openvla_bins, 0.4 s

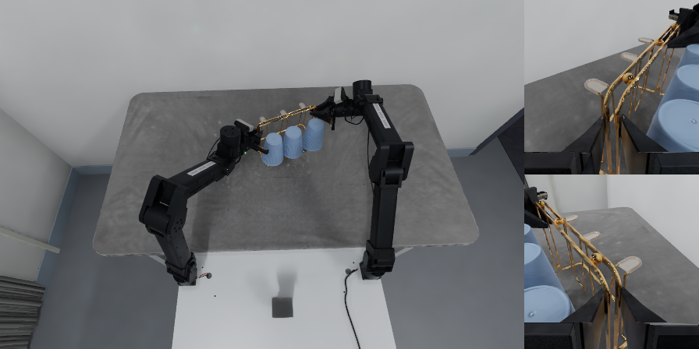R 190 -233 1032, -92 0 39, 20 -85 48, 13. L -11 -152 993, 54 -52 66, 82 49 -29, 14. Camera 982, -1 -48 -88

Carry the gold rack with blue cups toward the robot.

128 127 127 128 128 128 0 128 128 127 128 128 128 0
